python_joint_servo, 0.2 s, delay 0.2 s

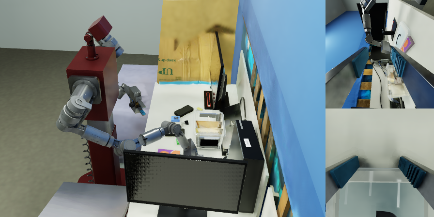R joints 147 -100 29 43 24 -67 -133, 562 -167 19, 44 3 -90, 5 -100 -1, 73. L joints -40 -69 116 -122 58 -31 44, 223 122 181, 52 -85 0, 0 0 -100, 42. Camera 503 -1498 1314, -9 82 -56, 99 10 0
right.servo_j([2.559, -1.746, 0.512, 0.742, 0.426, -1.171, -2.324])
right.gripper.move(0.073)
left.servo_j([-0.699, -1.205, 2.028, -2.124, 1.019, -0.541, 0.766])
left.gripper.move(0.042)

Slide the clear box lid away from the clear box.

right.servo_j([2.494, -1.701, 0.516, 0.898, 0.370, -1.250, -2.270])
right.gripper.move(0.074)
